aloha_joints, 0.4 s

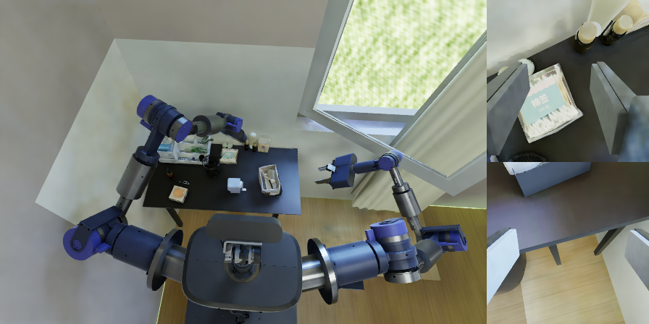R joints 111 -37 -90 -103 88 87 -40, 437 -332 164, 17 63 -76, 96 -26 0, 65. L joints -41 104 85 -84 165 22 7, 630 79 163, 37 -18 -91, -45 -89 0, 38. Camera -174 -6 1301, 50 3 -86, 7 -100 0
[-0.719, 1.823, 1.486, -1.458, 2.885, 0.377, 0.131, 0.42, 1.929, -0.646, -1.573, -1.803, 1.538, 1.510, -0.699, 0.72]

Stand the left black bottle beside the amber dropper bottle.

[-0.527, 1.767, 1.472, -1.220, 2.839, 0.452, 0.453, 0.41, 1.929, -0.646, -1.573, -1.803, 1.538, 1.510, -0.699, 0.72]
